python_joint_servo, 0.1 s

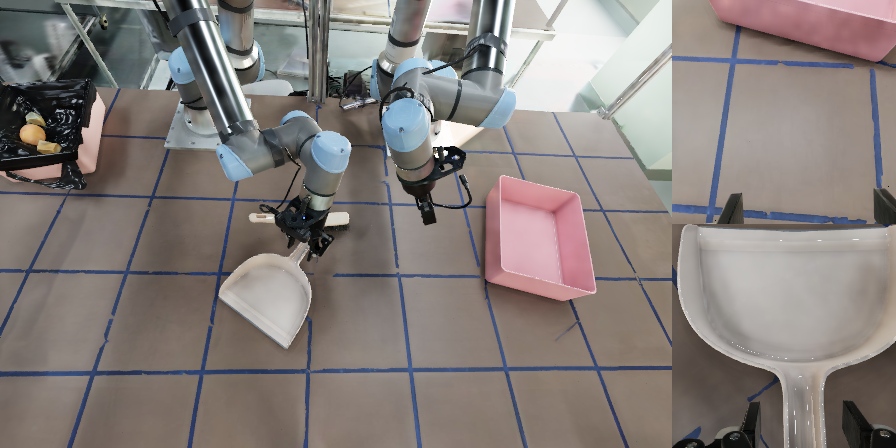R joints 119 -65 106 -140 -109 62, 517 -35 79, 27 -20 -94, -57 -82 1, 59. L joints -100 -94 -112 -71 115 -107, 436 272 181, -5 42 -90, 99 10 -1, 86. Camera 860 -6 820, -50 8 -86, 2 100 8
right.servo_j([2.074, -1.142, 1.843, -2.442, -1.895, 1.075])
right.gripper.move(0.059)
left.servo_j([-1.752, -1.639, -1.957, -1.247, 1.999, -1.859])
left.gripper.move(0.086)

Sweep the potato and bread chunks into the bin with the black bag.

right.servo_j([2.078, -1.227, 1.788, -2.306, -1.899, 1.078])
right.gripper.move(0.081)
